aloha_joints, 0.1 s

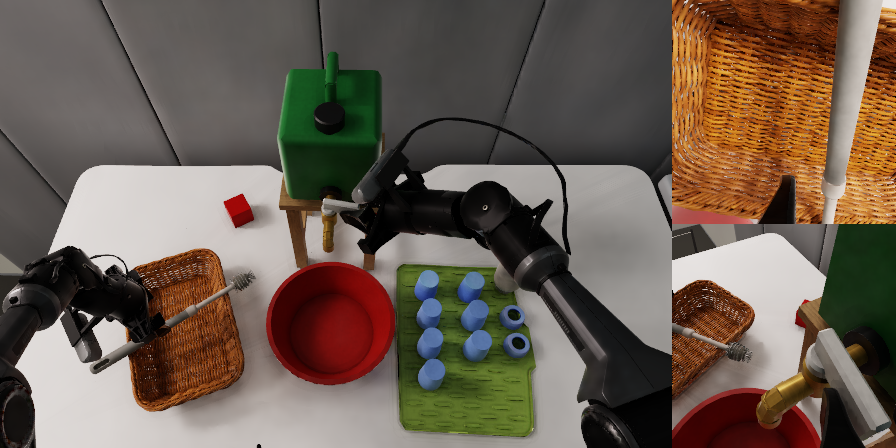R joints 20 98 -79 51 40 -69, 399 -20 305, 42 72 -55, 86 -51 -1, 32. L joints 14 87 -51 -16 51 -105, 288 317 133, 13 -17 -98, 78 62 0, 67. Camera -6 -23 896, 54 4 -84, 5 -100 -2
[0.247, 1.516, -0.891, -0.277, 0.888, -1.835, 0.67, 0.349, 1.712, -1.384, 0.883, 0.701, -1.197, 0.33]

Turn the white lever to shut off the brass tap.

[0.266, 1.437, -0.984, -0.238, 1.056, -1.874, 0.75, 0.276, 1.770, -1.408, 1.118, 0.784, -1.480, 0.32]
